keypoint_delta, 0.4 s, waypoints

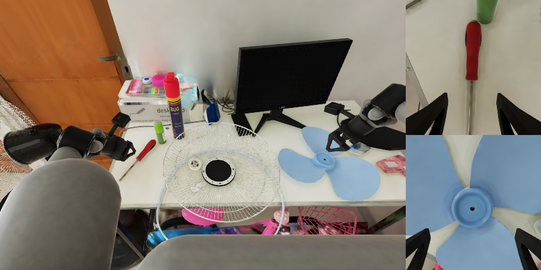R 446 520 457, -13 97 20, 83 0 56, 89. L -282 540 460, 24 82 51, 89 2 -45, 51. Base. Camera 645, -2 72 70, 100 3 0

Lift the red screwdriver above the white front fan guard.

R500500500496500497504500502 L502502500510496499501500503 B500500500
